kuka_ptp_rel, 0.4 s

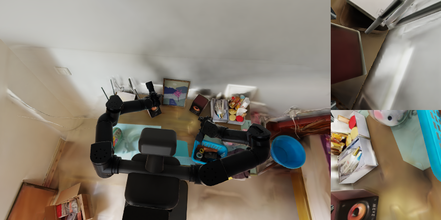R joints -98 -65 137 -124 54 17 64, 430 -329 217, 50 -31 -81, 43 90 -8, 106. L joints -73 18 -106 -65 136 -7 62, 611 120 159, 51 26 -82, 46 -89 1, 107. Camera -147 -42 1446, 46 3 -89, 10 -99 2

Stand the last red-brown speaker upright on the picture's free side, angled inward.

R: GRIP(106.6)
L: PTP_REL {A1 -4.35, A2 7.20, A3 3.46, A4 -22.18, A5 -1.68, A6 -6.26, A7 14.38}
L: GRIP(106.3)
